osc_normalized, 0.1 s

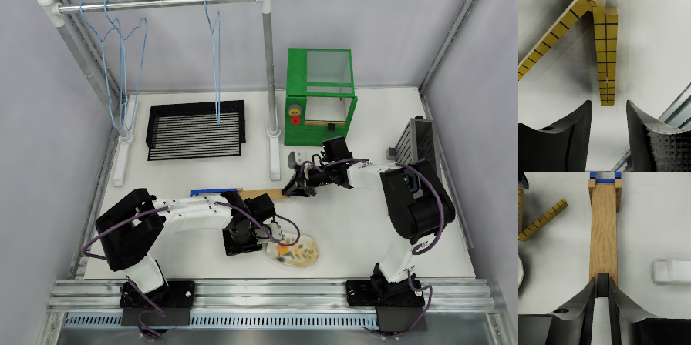R 288 -57 71, -4 93 -37, 100 4 -2, 12. L 130 106 24, -1 -1 -100, -98 -18 1, 37. Camera -174 -13 980, 50 4 -87, 0 -100 -4

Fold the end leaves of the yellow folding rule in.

[0.000, 0.000, 0.000, 0.000, 0.000, 0.000, 1.00, 0.025, -0.043, 0.018, 0.005, -0.001, -0.084, -0.33]
